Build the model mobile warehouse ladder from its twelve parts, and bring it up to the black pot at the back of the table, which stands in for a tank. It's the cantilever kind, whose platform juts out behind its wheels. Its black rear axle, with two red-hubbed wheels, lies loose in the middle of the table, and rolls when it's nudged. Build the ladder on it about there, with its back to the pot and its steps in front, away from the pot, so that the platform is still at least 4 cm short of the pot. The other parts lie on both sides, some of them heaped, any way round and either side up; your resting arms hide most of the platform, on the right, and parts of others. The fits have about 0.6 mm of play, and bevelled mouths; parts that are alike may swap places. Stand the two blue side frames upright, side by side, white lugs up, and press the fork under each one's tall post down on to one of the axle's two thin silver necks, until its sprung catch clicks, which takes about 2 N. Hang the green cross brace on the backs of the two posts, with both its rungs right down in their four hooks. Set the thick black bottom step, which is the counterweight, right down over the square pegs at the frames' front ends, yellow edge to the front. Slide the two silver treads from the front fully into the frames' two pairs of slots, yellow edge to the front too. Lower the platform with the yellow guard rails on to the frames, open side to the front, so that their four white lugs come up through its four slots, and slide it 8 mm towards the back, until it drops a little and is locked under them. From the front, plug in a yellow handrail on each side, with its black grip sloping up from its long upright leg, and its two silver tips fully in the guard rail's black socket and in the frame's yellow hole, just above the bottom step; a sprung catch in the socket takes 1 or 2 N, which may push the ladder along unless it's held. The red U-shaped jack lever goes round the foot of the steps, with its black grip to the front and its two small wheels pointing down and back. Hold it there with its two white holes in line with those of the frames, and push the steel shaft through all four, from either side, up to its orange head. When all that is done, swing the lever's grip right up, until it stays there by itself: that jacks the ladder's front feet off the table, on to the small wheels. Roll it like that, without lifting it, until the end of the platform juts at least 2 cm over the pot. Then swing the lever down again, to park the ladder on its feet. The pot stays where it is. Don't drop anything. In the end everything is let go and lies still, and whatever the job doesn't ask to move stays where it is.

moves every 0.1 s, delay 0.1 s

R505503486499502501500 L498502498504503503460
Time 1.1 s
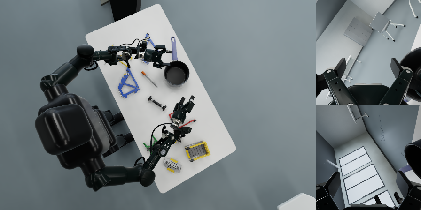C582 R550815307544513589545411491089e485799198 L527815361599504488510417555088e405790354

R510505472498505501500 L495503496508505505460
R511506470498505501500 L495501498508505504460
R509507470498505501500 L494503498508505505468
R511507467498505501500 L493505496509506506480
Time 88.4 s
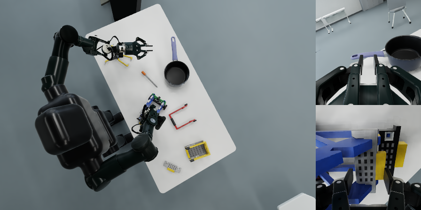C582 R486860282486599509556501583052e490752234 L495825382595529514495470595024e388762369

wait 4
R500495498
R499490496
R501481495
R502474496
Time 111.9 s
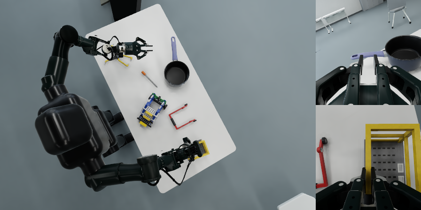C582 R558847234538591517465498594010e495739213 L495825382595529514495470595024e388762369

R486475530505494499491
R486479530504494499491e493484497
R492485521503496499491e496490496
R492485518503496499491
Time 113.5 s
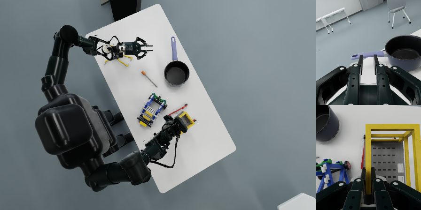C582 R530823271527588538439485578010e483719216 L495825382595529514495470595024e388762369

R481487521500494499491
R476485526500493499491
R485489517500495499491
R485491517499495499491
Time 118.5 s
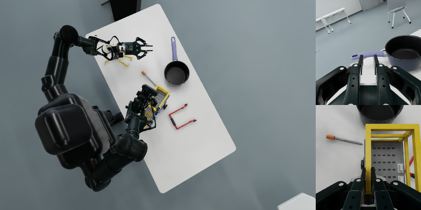C582 R493824307522591536416499554010e478726235 L495825382595529514495470595024e388762369

R500501500500499500505
R500500500
hold
hold
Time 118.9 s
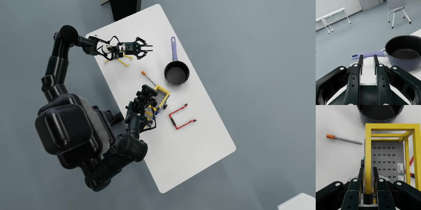C582 R493824307522591536416499554017e479726235 L495825382595529514495470595024e388762369

R499491498
R498482496
R496474495
R495471493
R489480487500500500500
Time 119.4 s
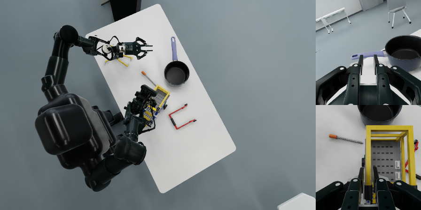C582 R492817305521591536416499554017e477722232 L495825382595529514495470595024e388762369

R484490481499501500500
R481503477497500500483
R481511476497499501483e490489498
R481515475496500501493e490491500
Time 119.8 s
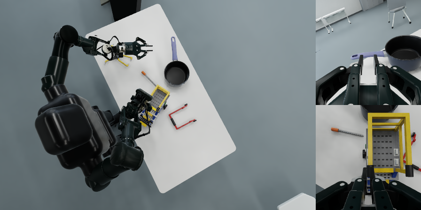C582 R485815297521592534416499554004e475717228 L495825382595529514495470595024e388762369

R489519475495500501500
R493524475495499502500
R496524477495500502500
R506525483495500502500
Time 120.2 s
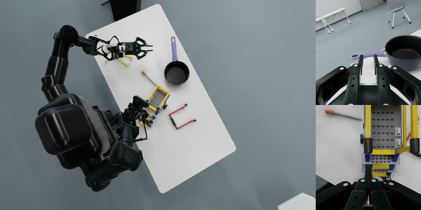C582 R481823287519594528416501554000e475716228 L495825382595529514495470595024e388762369

R517527487495500502500
R516521490495501502500
R514519497497500502500
R516520504498500501500
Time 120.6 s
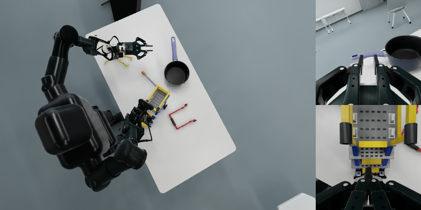C582 R486832283516596522416502554000e479721230 L495825382595529514495470595024e388762369

R512523505
R507522507
R503515504
R503511505e509515501
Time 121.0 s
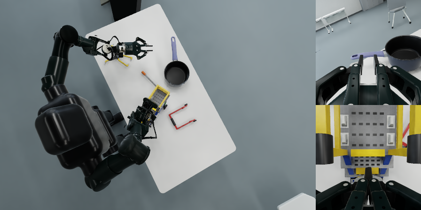C582 R491840285516597520416503554000e481728233 L495825382595529514495470595024e388762369

R504511506e510516500
R502509504
R502505504
R503502506
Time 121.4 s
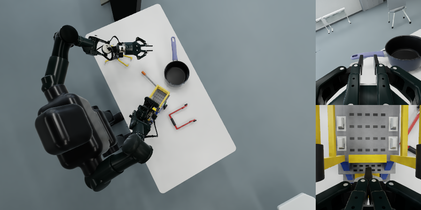C582 R492843287516597520416502554000e484733234 L495825382595529514495470595024e388762369

R502501504
R502501504
R502501506e504507499
R502500505e505506498
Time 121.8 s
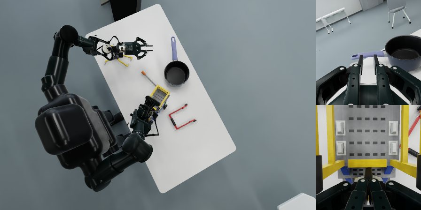C582 R493843289516597520416503554000e484734235 L495825382595529514495470595024e388762369

R503500504
R504500505
R503500504
R500500502
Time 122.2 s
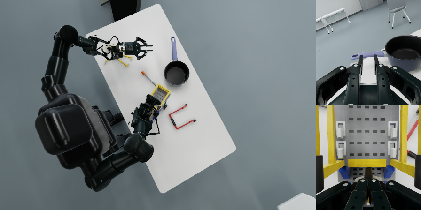C582 R495843290516597520416503554000e485736234 L495825382595529514495470595024e388762369

hold
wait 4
R496495495 L491506498500502506500
R492489489 L483513497501504513500
R493480484 L478515498501504517500
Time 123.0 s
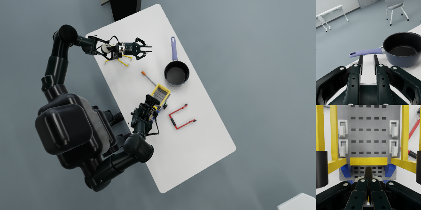C582 R494843290516597520416502554000e485735234 L494826381594533513497470596024e387761369

R495474484501501499500 L477515497501504517500
R505478478503505497500 L477514497501504516500
R514484471505508496500 L478514497502504516500
R512491476503506497500 L486508499501503511500
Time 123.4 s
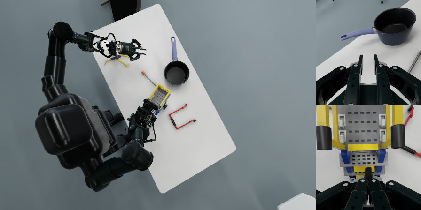C582 R493834282519595523418502558000e484726226 L483835379581558507513471595024e384754370

R514494477503506497500e495485486 L489506498501503509500
R518496472505508496500e495485484 L486509499501503511500
R522494467505510495500 L484511498501503512500
R512497480503506497500 L491505500501502507500
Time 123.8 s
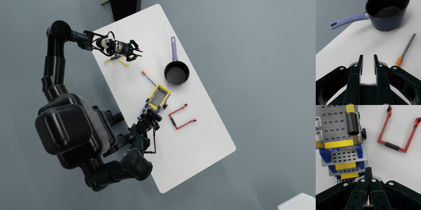C582 R500832272527593527425503566000e484721218 L477839378571570504522473594024e384751370

R512497480503506497500 L491505499501502507500
R517496473505508496500 L486509498501503510500
R520496467506510496500 L484511497501504512500
R511498479503507498500e497494489 L491507498501502507500
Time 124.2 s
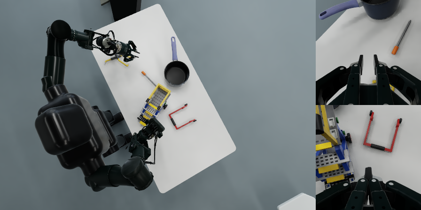C582 R506830264534589529431502572000e485720211 L473842377563578503527475593024e385750370

R511498480503507498500e496495491 L492506498501502507500
R517495475505507496500 L486510497500503511500
R519496467506510496500 L485511497501504512500
R511498480504507498500 L492506499501502506500
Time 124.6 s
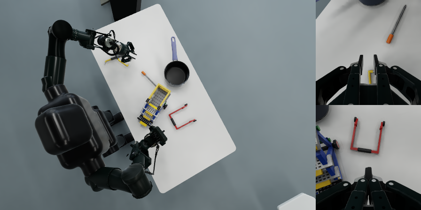C582 R513828253543585532440500580000e485719203 L467847376549587501535479591024e387748369

R511498480503506498500 L492507498500502507500
R516497474505508496500 L486511497500503511500
R519497467506511496500 L485512496501504512500
R510499479503506498500 L492506498501503507500
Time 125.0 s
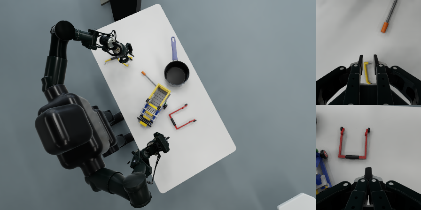C582 R519827245550580533447498585000e485719196 L462850375539592500540483590024e390748369

R511499479504506498500 L492506498501503507500
R516496475506508497500 L486510498501503510500
R519497468506511496500 L484512496501503512500
R511498480504507497500 L491507498501502508500e516495495
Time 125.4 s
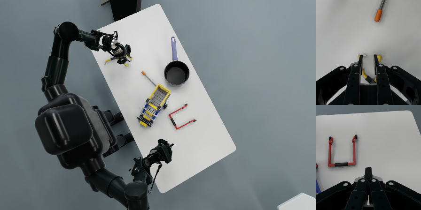C582 R526825234558575532458494590000e484721186 L456854374525597500546489588024e395748368

R510499479503507498500 L493506498501503507500e518494494
R516497474505508497500e494511468 L489508498501503510500
R521496468506510496500e491514462 L486510496501503511500
R512499477504508498500 L492506498501503506500
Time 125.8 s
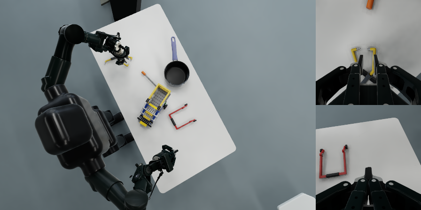C582 R531824227564570532464491593000e483724179 L452857373513599500549494587024e401747366

R512499479504507498500 L494505499500502505500e516496493
R516497474505508496500 L492506499500502507500e520496491
R521496467506511495500e487517468 L492506499501503508500
R512498480504507498500e489515474 L496504498501502504500
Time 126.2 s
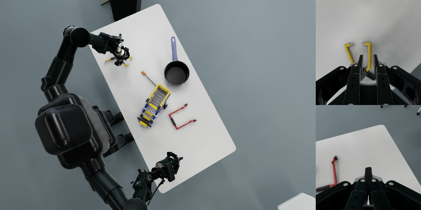C582 R539822216572564528476485596000e480728169 L447860372502600500553499585024e407747363

R511500477505508498500 L498501500
R516497473506509496500 L499500500e509494494
R520498466506510496500 Le511493493
R512499479503506498500e490513483
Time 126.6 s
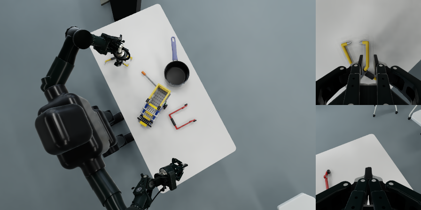C582 R545821208577559525484479597000e476732161 L446861372500600500553500585024e410746362

R511499478503507498500e490514484
R516498473506509497500
R519499466506511496500
R511500478503507497500 Le509495493
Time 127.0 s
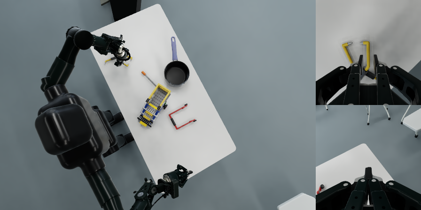C582 R552819197583552520494472596000e472737155 L447861372500600500554500584024e411745361

R510500480503506498500 Le510495493
R514498478505507497500e497507495
R514498475504508497500e498507495
R509503477503506498500
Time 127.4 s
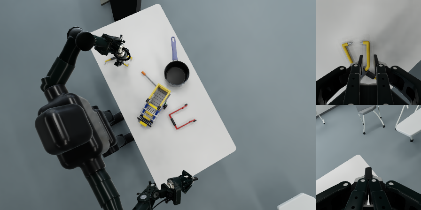C582 R558817190587547516500467594000e472739153 L447861372500600500554500584024e413744360

R505502487502503499500
R504502490501503500500
R505500491502503499500 Le508497494
R505500491501503499500 Le508497494
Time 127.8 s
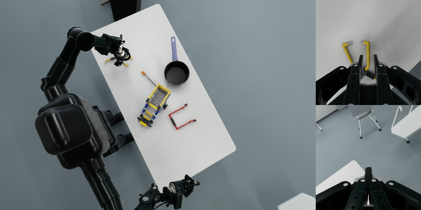C582 R561818184589545512506463593000e472740153 L447861372500600500554500584024e413744359

R503501492501502499500
R503500493501502499500
R503501492501502500500
R504500494501502500500
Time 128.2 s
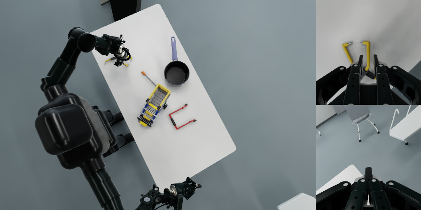C582 R563817180590542510508461592000e473740154 L447861372500600500554500584024e415743358

R504500493501502500500
R502501497e498504497
R500502499
R497505496
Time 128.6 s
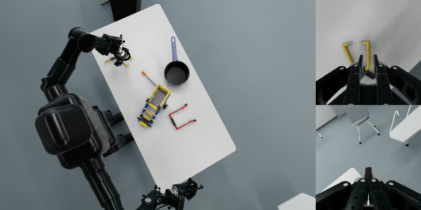C582 R565816179591541509509460591000e473741153 L447861372500600500554500584024e415743358

R498503497
R499501498
hold
hold
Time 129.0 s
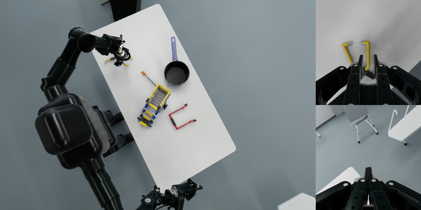C582 R564817178590542508510460591000e472741153 L447861372500600500554500584024e415743358

hold
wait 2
L499511500
L499520501
L497518499
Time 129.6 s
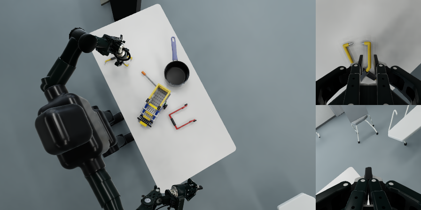C582 R564817178590542508510460591000e472741153 L447863373500600501554499584024e416745358

L498515498
L500514498
L499514498
L499509499
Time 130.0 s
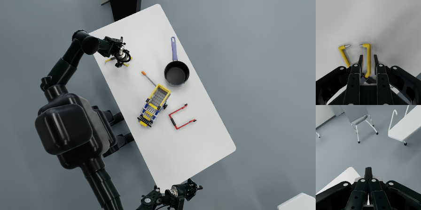C582 R564817178590542508510460591000e472741153 L446869373500600501554499584024e417750358

L499507499
L500508499
L500509498
L500506498
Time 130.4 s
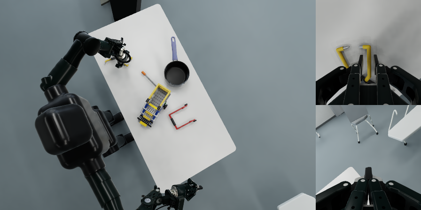C582 R564817178590542508510460591000e472741153 L446872373500600501554499584024e418753358

L500505498
L500507499
L500507498
L500504498500500501477
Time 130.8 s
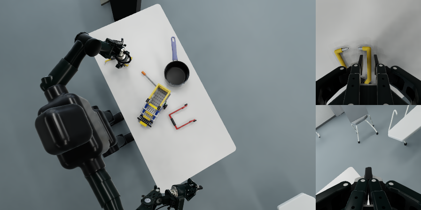C582 R564817178590542508510460591000e472741153 L446874373500600501554499584024e418755357

L500501499500500501477
L500500499499500500488
L499501499499500500493
L499501499500500500493
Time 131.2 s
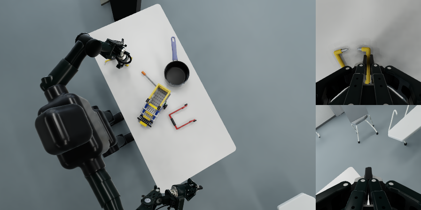C582 R564817178590542508510460591000e472741153 L447875372499600501554500584008e419755357

L499500499500500500493
hold
hold
hold
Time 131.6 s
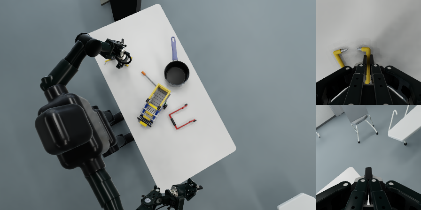C582 R564817178590542508510460591000e472741153 L446875372499600501554500584008e419755357

hold
L500493500
L500486500
L502479502
L501475503
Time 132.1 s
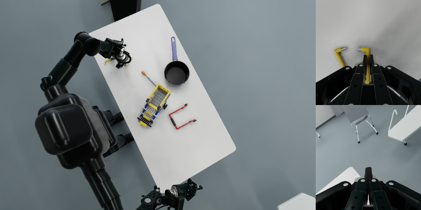C582 R564817178590542508510460591000e472741153 L446872371499600500554501584008e418752358

L501473503
L501473503
L502484503
L502494503
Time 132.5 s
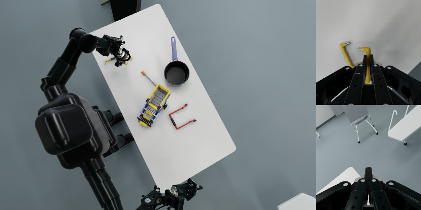C582 R564817178590542508510460591000e472741153 L446862371499600500554500584008e416745358

L499499503
L499499503
L500499502
hold
